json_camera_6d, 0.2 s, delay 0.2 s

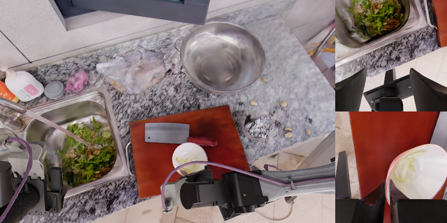R 79 205 726, -47 7 88, -18 -98 -2, 5. L -285 185 559, 4 -21 98, 100 7 -3, 64. Camera 859, 0 -39 -92
{"right": {"position": [0.079, 0.205, 0.726], "rotation": [-0.862, 0.172, -0.477, -0.184, -0.983, -0.022], "gripper": 0.005}, "left": {"position": [-0.285, 0.185, 0.559], "rotation": [0.067, -0.975, -0.212, 0.997, 0.074, -0.025], "gripper": 0.064}}

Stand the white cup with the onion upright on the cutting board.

{"right": {"position": [0.061, 0.226, 0.743], "rotation": [-0.835, 0.247, -0.491, -0.249, -0.966, -0.063], "gripper": 0.000}, "left": {"position": [-0.285, 0.186, 0.559], "rotation": [0.067, -0.975, -0.211, 0.997, 0.074, -0.025], "gripper": 0.064}}
